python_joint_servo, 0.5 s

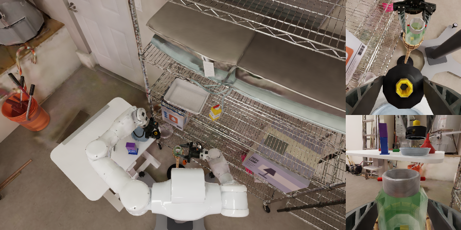R joints -80 -72 64 -59 15 -26 63, 372 22 -69, 19 98 -11, 98 -19 0, 62. L joints 8 -40 10 -79 -29 10 -66, 443 173 56, -9 -41 -91, -98 19 2, 60. Camera -100 42 1297, 49 1 -87, 1 -100 -1
right.servo_j([-1.399, -1.253, 1.123, -1.029, 0.257, -0.453, 1.093])
right.gripper.move(0.062)
left.servo_j([0.141, -0.706, 0.167, -1.386, -0.500, 0.176, -1.150])
left.gripper.move(0.060)

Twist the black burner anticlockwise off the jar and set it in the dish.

right.gripper.move(0.020)
left.servo_j([0.127, -0.716, 0.176, -1.205, -0.464, 0.008, -1.243])
left.gripper.move(0.019)
